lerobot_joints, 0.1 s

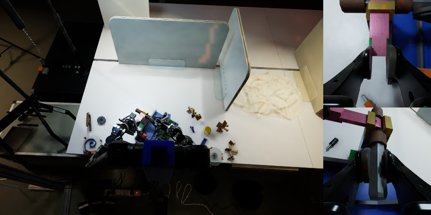R joints 19 10 -38 59 -11 20 19, 344 58 121, 54 80 -25, 83 -48 26, 18. L joints -3 -35 23 100 -33 -7 44, 306 158 137, 58 -33 -74, -50 -87 0, 20. Camera -200 -13 1278, 48 1 -88, 4 -100 1
{"right_j1.pos": 18.7, "right_j2.pos": 9.9, "right_j3.pos": -38.3, "right_j4.pos": 59.1, "right_j5.pos": -10.7, "right_j6.pos": 19.7, "right_j7.pos": 19.4, "right_grip.pos": 22, "left_j1.pos": -3.3, "left_j2.pos": -34.9, "left_j3.pos": 22.8, "left_j4.pos": 100.1, "left_j5.pos": -32.9, "left_j6.pos": -6.5, "left_j7.pos": 44.0, "left_grip.pos": 24}

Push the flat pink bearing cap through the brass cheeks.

{"right_j1.pos": 18.7, "right_j2.pos": 9.9, "right_j3.pos": -38.3, "right_j4.pos": 59.1, "right_j5.pos": -10.7, "right_j6.pos": 19.7, "right_j7.pos": 19.4, "right_grip.pos": 4, "left_j1.pos": -3.5, "left_j2.pos": -34.8, "left_j3.pos": 22.9, "left_j4.pos": 100.0, "left_j5.pos": -32.8, "left_j6.pos": -6.5, "left_j7.pos": 44.1, "left_grip.pos": 7}
